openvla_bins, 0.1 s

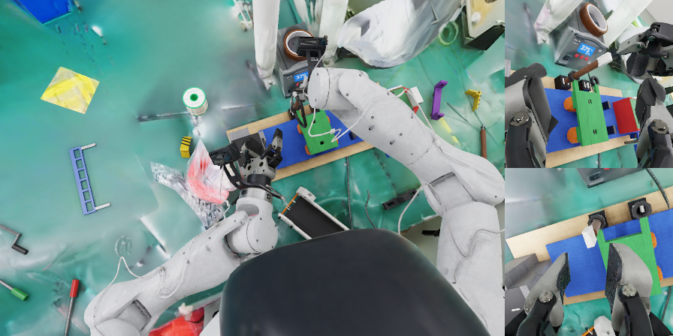R 134 -195 909, -12 -20 97, 99 -1 12, 31. L 33 -75 858, 15 -90 42, 69 -21 -69, 70. Camera 1044, 0 -22 -98

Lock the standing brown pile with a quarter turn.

128 127 130 114 132 129 67 128 128 128 128 128 128 149
